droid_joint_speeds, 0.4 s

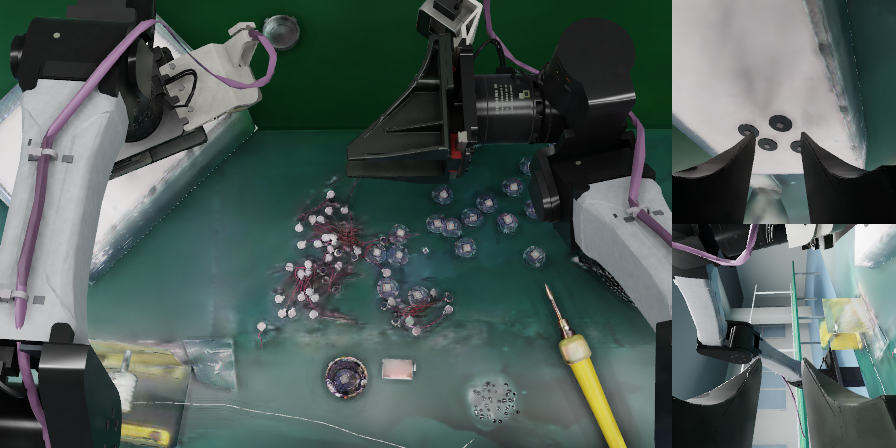R joints 12 137 92 42 -79 90, 456 22 176, -1 100 -1, -3 -1 -100, 33. L joints -4 142 132 -70 -1 63, 508 249 64, 19 1 -98, -91 -38 -18, 38. Camera 166 51 945, 29 -1 -96, -1 -100 1

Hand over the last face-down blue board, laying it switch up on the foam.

[0.00, 0.00, 0.00, 0.00, 0.00, 0.00, 0.63, 0.00, -0.12, 0.02, -0.02, 0.00, 0.00, 0.56]
